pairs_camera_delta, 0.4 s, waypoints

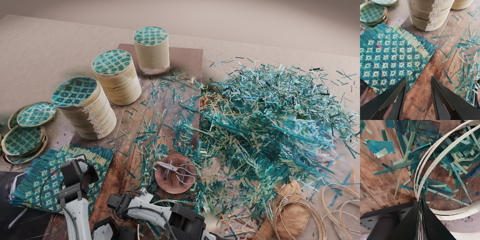R -182 456 890, 4 59 81, 92 28 -26, 4. L -424 242 871, -27 -3 96, 90 -36 24, 47. Camera 1111, 0 -57 -82

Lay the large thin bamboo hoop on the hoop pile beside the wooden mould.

R: position x=-11 y=+6 z=+22 rotation rx=+1.0 ry=-1.9 rz=+1.3 grip=-4 | L: position x=+0 y=+0 z=+0 grip=-1
